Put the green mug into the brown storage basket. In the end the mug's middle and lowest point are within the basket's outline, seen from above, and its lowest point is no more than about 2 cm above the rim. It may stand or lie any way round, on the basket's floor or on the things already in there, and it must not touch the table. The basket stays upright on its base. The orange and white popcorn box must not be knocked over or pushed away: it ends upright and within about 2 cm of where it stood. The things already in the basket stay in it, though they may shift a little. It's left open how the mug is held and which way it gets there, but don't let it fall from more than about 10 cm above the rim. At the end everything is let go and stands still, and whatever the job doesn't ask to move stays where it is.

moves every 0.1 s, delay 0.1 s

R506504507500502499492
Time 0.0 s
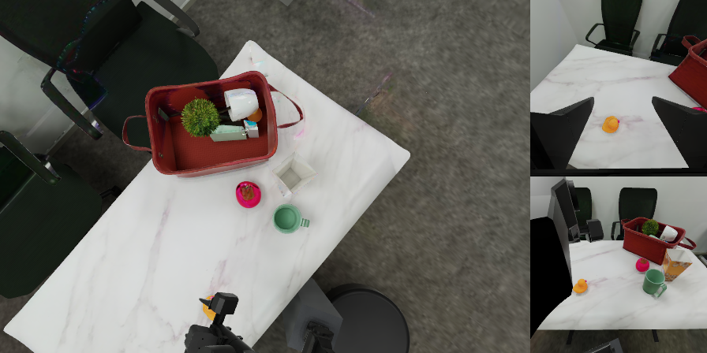C583 R454714189431567527536499593086

R512508513500505498492
R524515525499509497490
R532519534499513496495
R538523541499516495488
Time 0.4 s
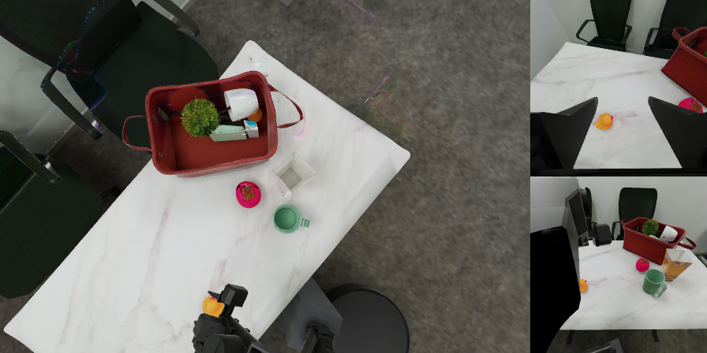C583 R460718196436570533545499589070

R540525541499516495500
R542524542499517496487
R541523542498518496500
R541523542497518496488
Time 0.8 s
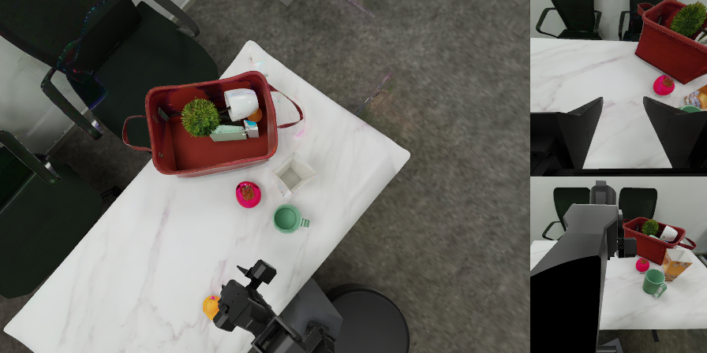C583 R477728213450574545564497577054

R542524542497517496500
R541525539497516496490
R540524538497516497500
R534519533498513498500
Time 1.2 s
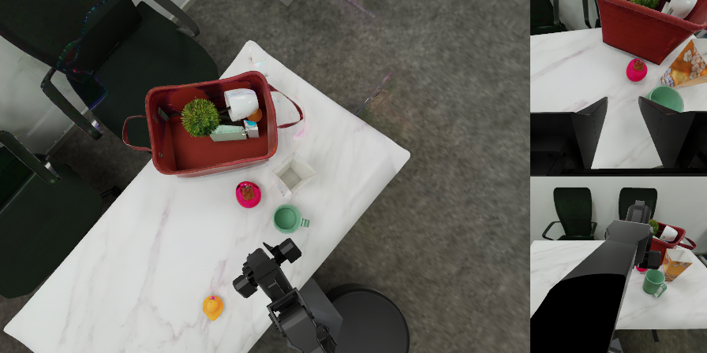C583 R494737229466578552581496559042

R528516527498510498500
R518511518498506499500
R513508513499505499500
R506503506
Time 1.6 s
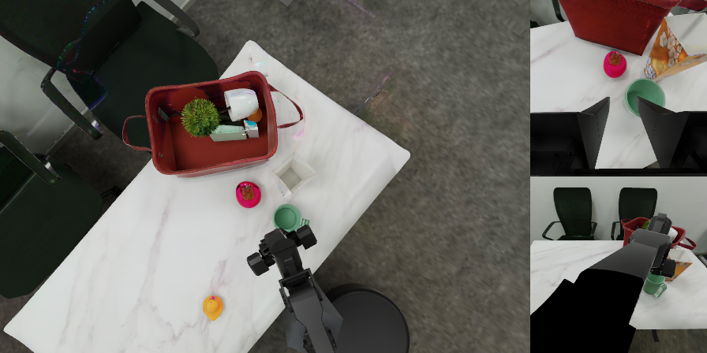C583 R504743239475581554588496548039

R502501502
hold
hold
R499507504
R498514507
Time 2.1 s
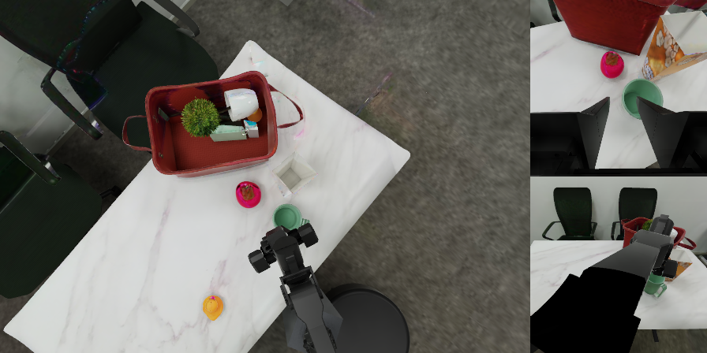C583 R505744240476581554588495547039

R498523509
R497527509
R497526510
R497524508
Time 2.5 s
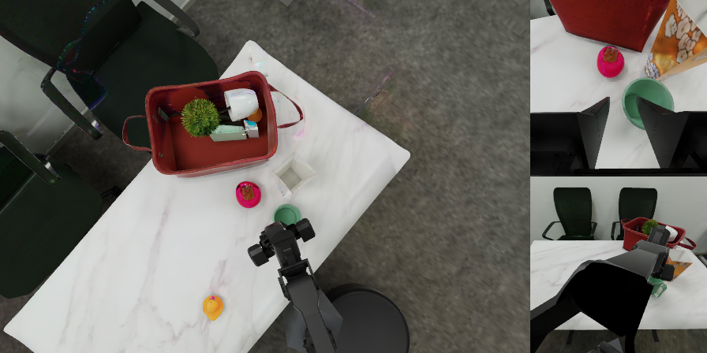C583 R504752243476581554588495547039

R498518506
R499512504
R499505502500500500460
R500502501500500500460
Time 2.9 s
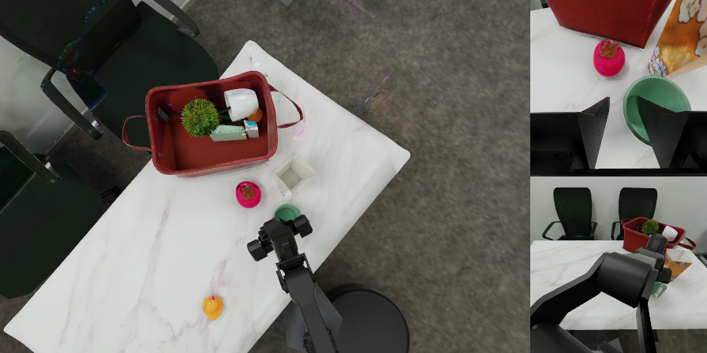C583 R503759246476581554588495547032

R500501500500500500474
R500501499500500500493
R500500500500500500494
R500500500500499500494
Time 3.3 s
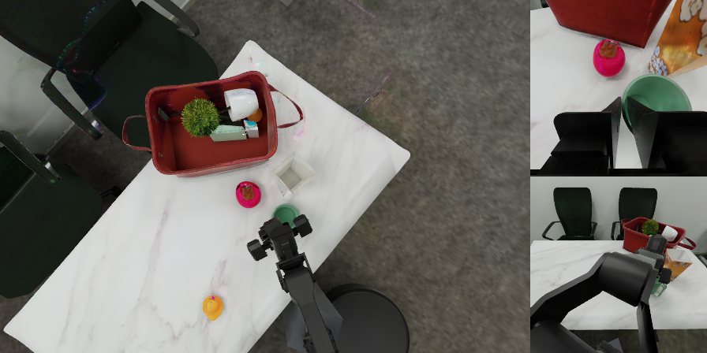C583 R503760246476580554588495547006

hold
hold
hold
hold
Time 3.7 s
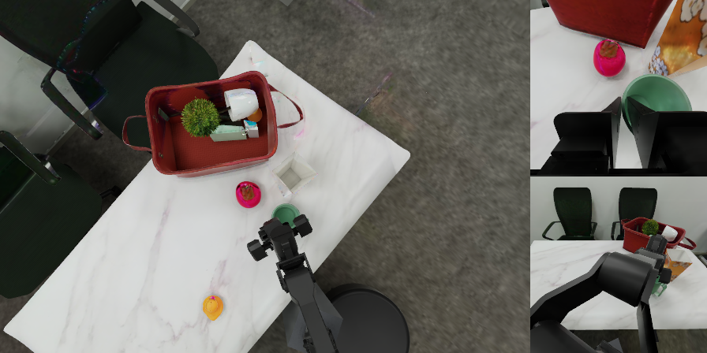C583 R503760246475580554588495547006

R496492499500500499494
R494482498500499498494
R489464498501498496494
R486451499501498494494
R479443503502498495494
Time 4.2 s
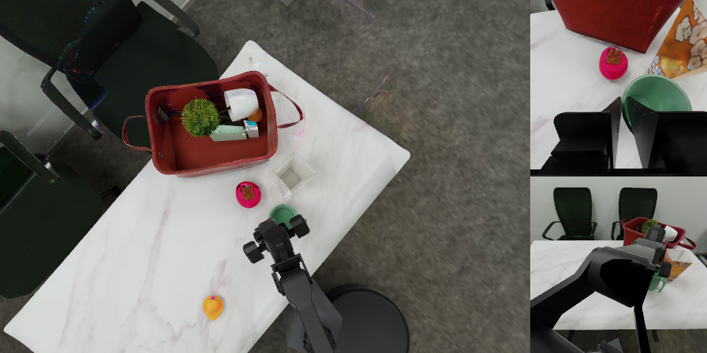C583 R500751245478582553587492549006

R475443506502499497494
R469447513504500501494
R464451518504499504494
R460457524506499507494
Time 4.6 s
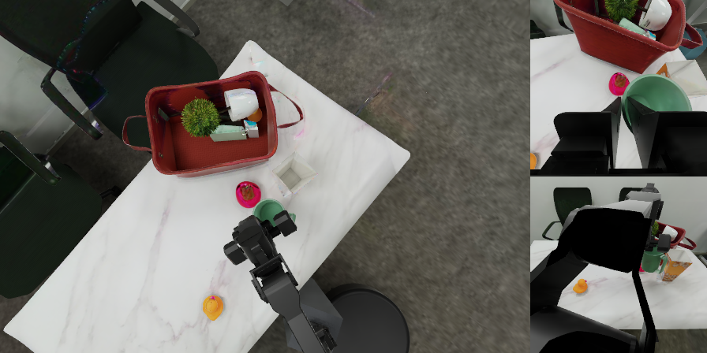C583 R488729249479580556585488551006

R458460528507499508494
R455464531508498510494
R455465534509498511494
R455470536510498512494
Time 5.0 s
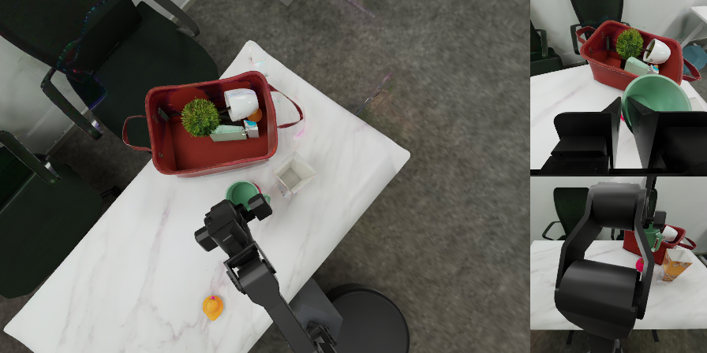C583 R471714261469572562585492551006

R453472537511498512494
R452478538511498514494
R452482538511498515494
R458494532509497513494
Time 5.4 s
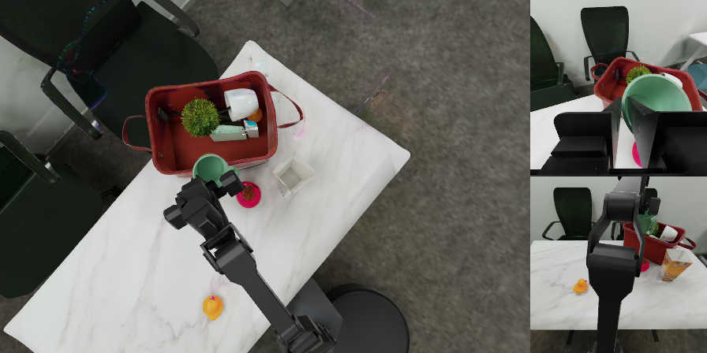C583 R451706276456555571585500553006

R465504526506496510494
R477508516503497506494
R486507510501498504494
R493502504
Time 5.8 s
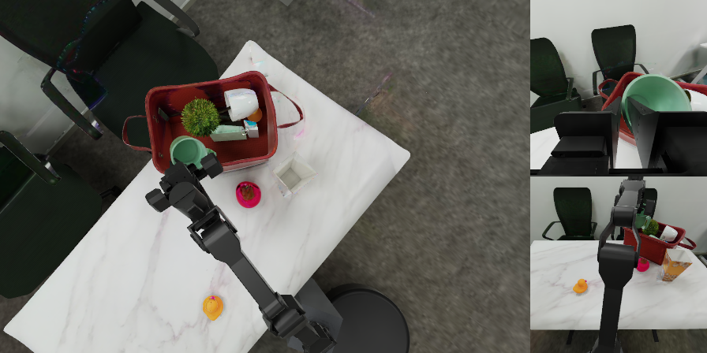C583 R439708285447545572582507557006

R498499502
R501498500
R501498500
R501498500
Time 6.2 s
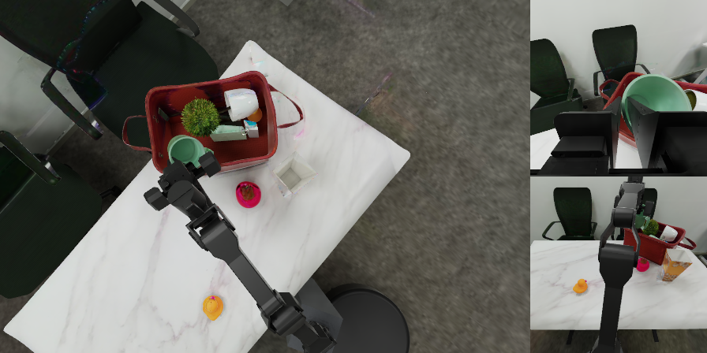C583 R438709286446544571582508557006

R500498499
hold
hold
hold
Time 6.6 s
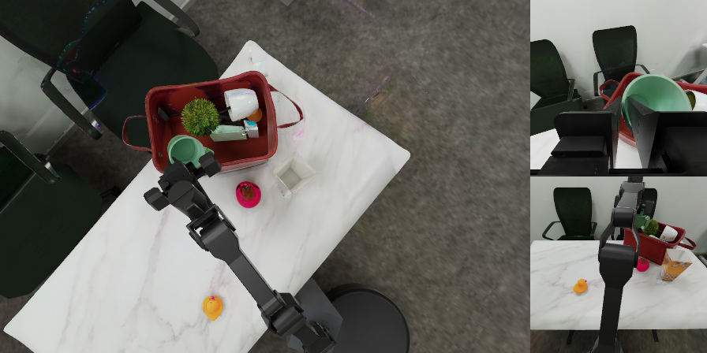C583 R438709286446544572582508557006

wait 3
R496507501501498497494
R493514502502495495494
R487526504502492492494
R484534505502490491494
R486538508500493494494
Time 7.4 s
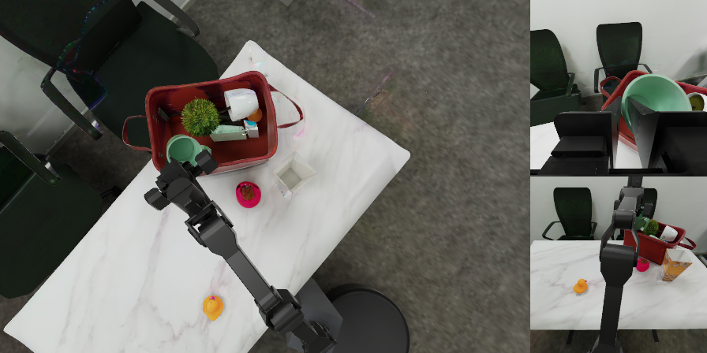C583 R435715287444547568578501563006

R489541511499496496494
R492534512496502503494
R494527512495505507494
R497518509495507509494
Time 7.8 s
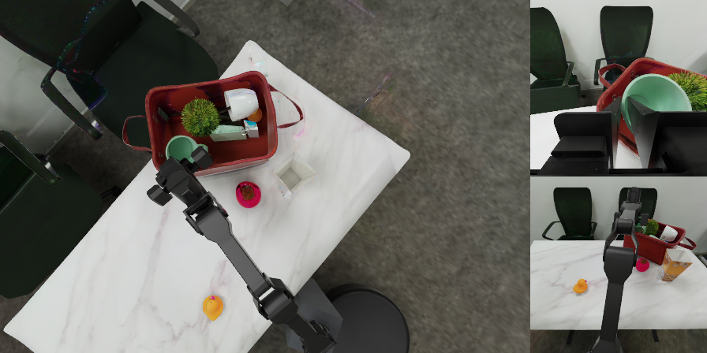C583 R430730290442549565575501566006

R498512507496506508494
R499507505498504507494
R500505503498503505494
R500503502499502502494
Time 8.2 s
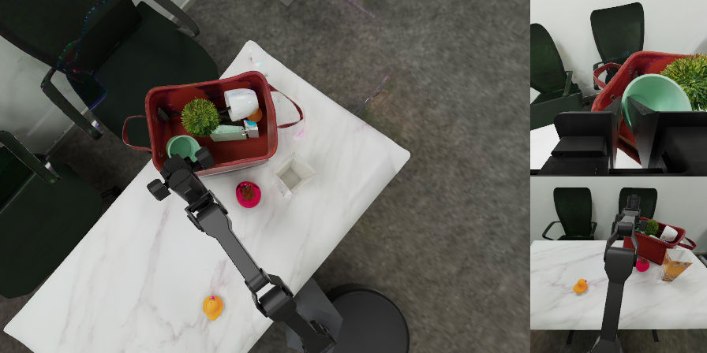C583 R430735293443547567580513559006

hold
hold
hold
hold
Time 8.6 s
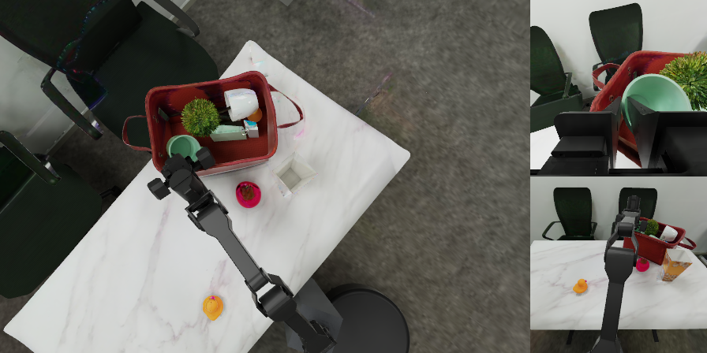C583 R430735293443546568580514558006

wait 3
R500500500500500500516
R500500500500500500516
R500499500500500500514
hold
hold
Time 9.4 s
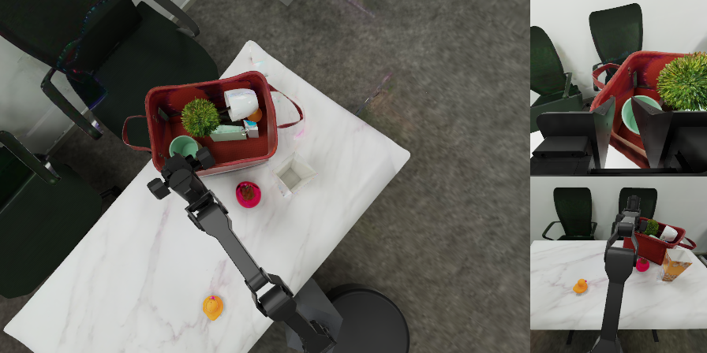C583 R430735293443546568580514558022

hold
hold
hold
R502490496502498498500
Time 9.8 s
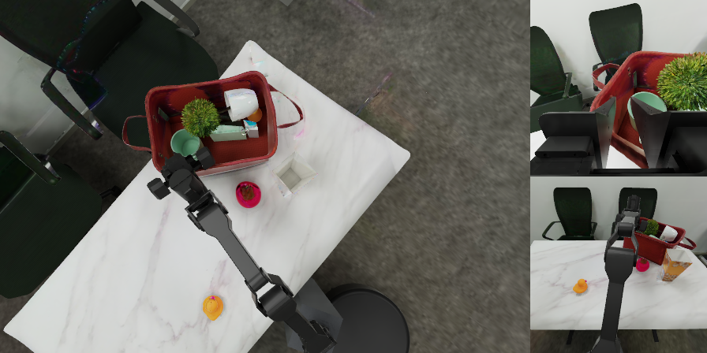C583 R430735293443546568580514558021

R505479491503497496500
R508466487505496493500
R509458484506495492500
R508467488505495494520
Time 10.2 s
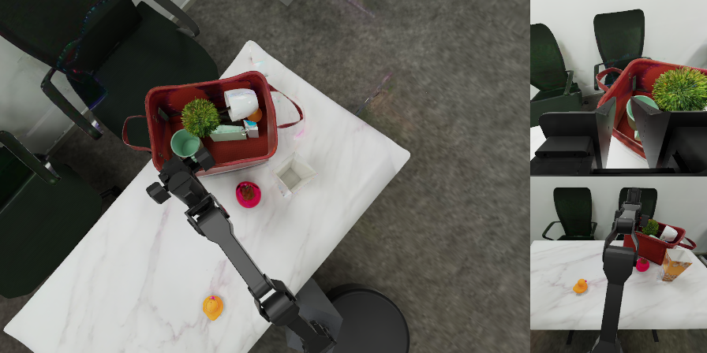C583 R432726290443547567578506562021

R506476492503497496520
R502491496501499498510
R501497498
hold
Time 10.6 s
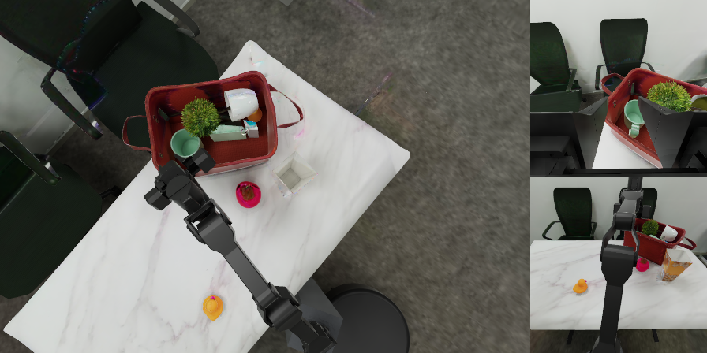C583 R433717287442547567576500565043

hold
hold
hold
hold
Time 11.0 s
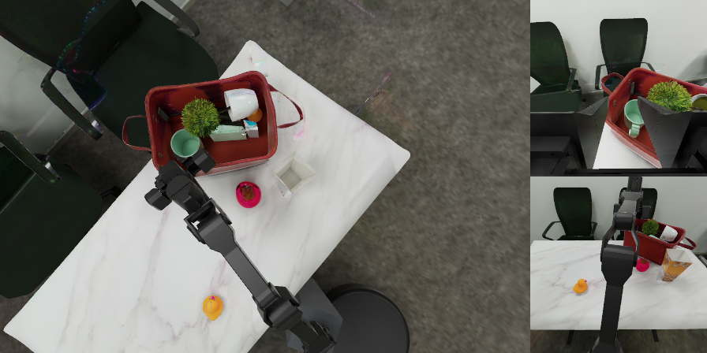C583 R433717287442547567576500565042

hold
hold
hold
hold
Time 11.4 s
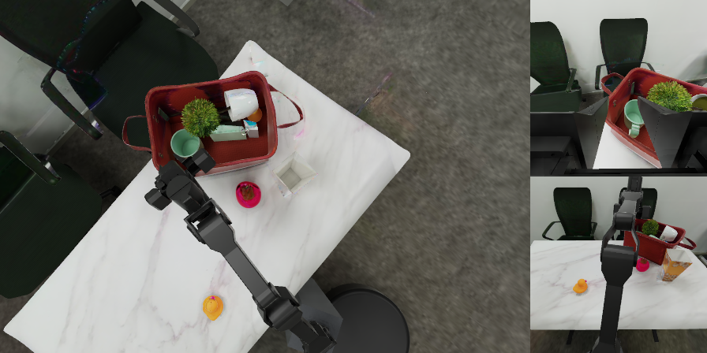C583 R433717287443547567576500565042

hold
hold
hold
hold
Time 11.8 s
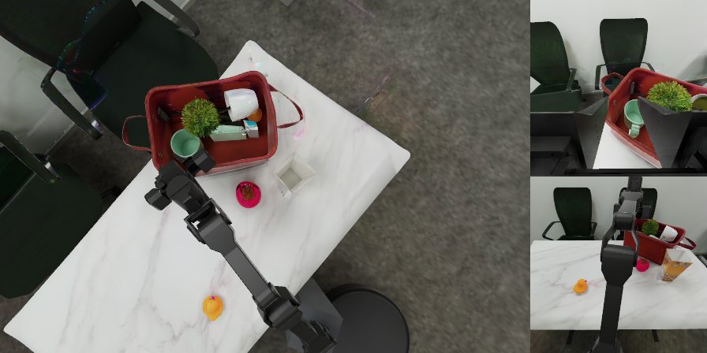C583 R433717287443547567576500565042

hold
hold
hold
hold
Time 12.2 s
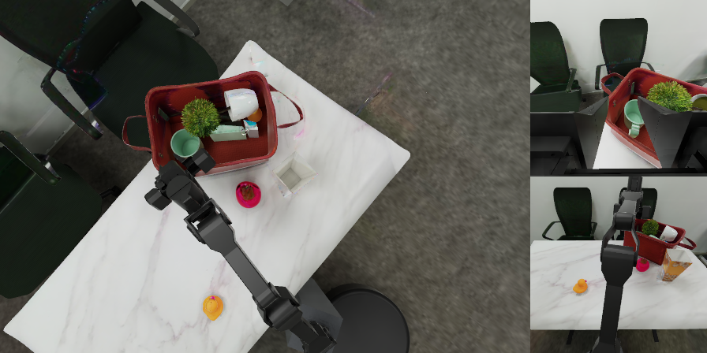C583 R433717287443547567576500565042

done
